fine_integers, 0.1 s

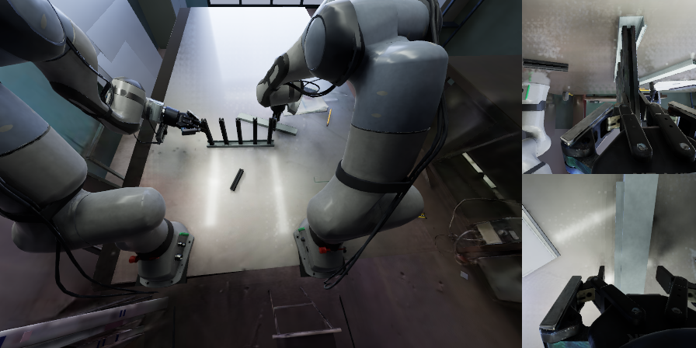R 584 -173 18, -1 0 -100, -93 38 0, 76. L 462 178 125, 0 -87 -50, 100 0 0, 20. Camera -108 -42 704, 49 -5 -87, -4 -100 3
58424,-17326,1809,17503,-26004,17,7649,46162,17769,12453,15849,15764,-9193,2002

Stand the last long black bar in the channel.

58459,-17330,1626,17428,-26065,7,7584,46259,17765,12652,15847,15747,-9173,13
